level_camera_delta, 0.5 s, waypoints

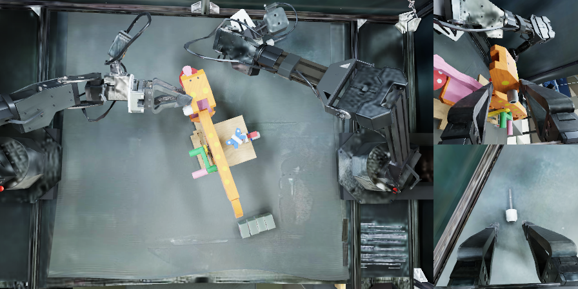R 180 815 325, 59 75 30, 41 4 -91, 34. L -26 613 129, 99 14 3, 14 -90 -41, 39. Camera 846, 6 100 5, 100 -6 0

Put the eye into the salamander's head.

R512517503499500500501 L500500500500500500461
